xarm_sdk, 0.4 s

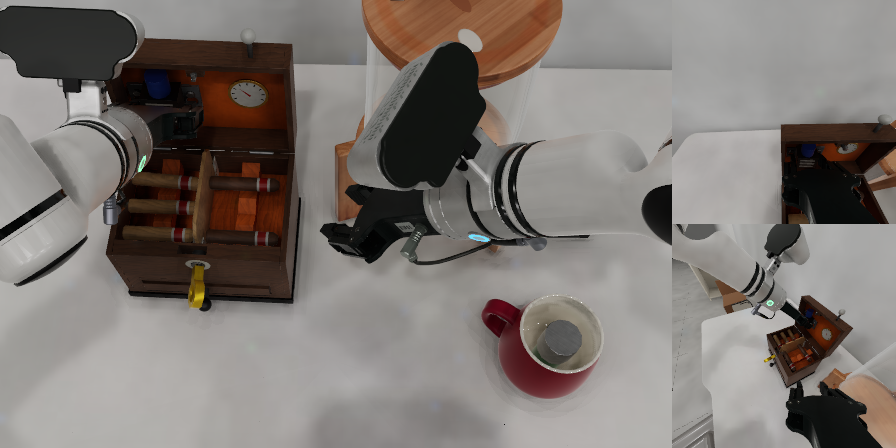R 401 -17 195, 35 50 -79, 84 -54 3, 35. L 534 157 162, 69 -7 -72, -9 -100 0, 45. Camera 111 6 768, 44 -2 -90, -4 -100 0
right.set_servo_cartesian([400.9, -16.8, 195.2, 178.1, -37.4, 58.4])
right.set_gripper_position(481)
left.set_servo_cartesian([533.9, 157.0, 162.4, 179.7, -43.9, -5.3])
left.set_gripper_position(613)

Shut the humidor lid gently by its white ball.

right.set_servo_cartesian([437.3, 11.7, 220.4, 177.0, -40.8, 43.6])
right.set_gripper_position(484)
left.set_servo_cartesian([532.7, 158.6, 160.8, 179.8, -44.0, -5.1])
left.set_gripper_position(637)
